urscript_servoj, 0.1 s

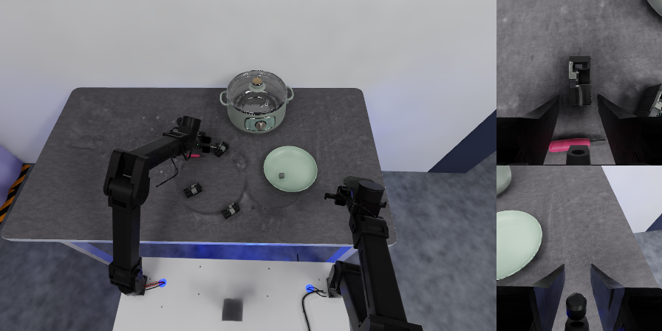R joints -11 49 26 -18 0 0, 270 -358 124, 75 -14 -65, -19 -98 0, 31. L joints -17 127 88 -17 -6 -8, 521 166 21, 56 -6 -82, -12 -99 -1, 47. Camera -122 -44 926, 52 1 -86, 1 -100 -1
servoj([-0.1908, 0.8515, 0.4507, -0.3070, -0.0075, -0.0062]) # right
rq_move(166) # right
servoj([-0.2998, 2.2127, 1.5338, -0.2995, -0.1016, -0.1365]) # left
rq_move(118) # left

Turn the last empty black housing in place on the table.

rq_move(163) # right
servoj([-0.2970, 2.2329, 1.5437, -0.2841, -0.0917, -0.1326]) # left
rq_move(121) # left
